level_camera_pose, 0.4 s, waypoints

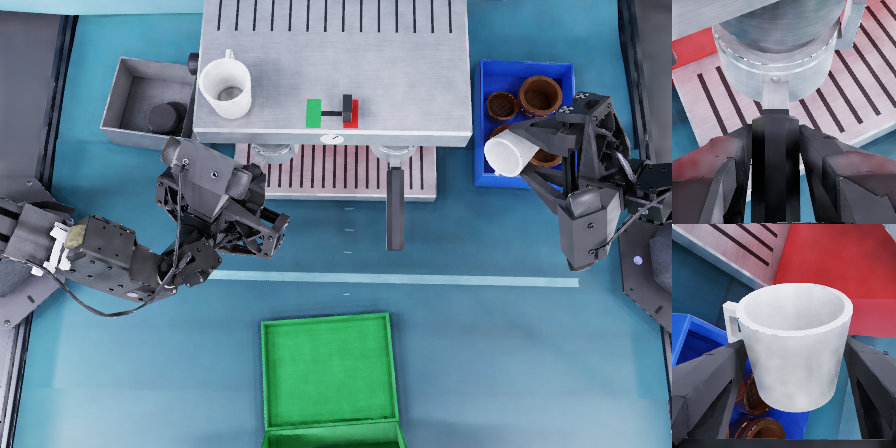R 208 648 270, -67 58 46, -25 -76 60, 46. L -111 699 258, 36 56 74, 90 1 -44, 20. Camera 801, -1 96 27, 100 1 0
R552662318433558546475424560046 L472675314536556574590501456020

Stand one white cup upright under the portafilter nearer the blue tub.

R544672314444551565521432571000 L472675314536556574590501456000
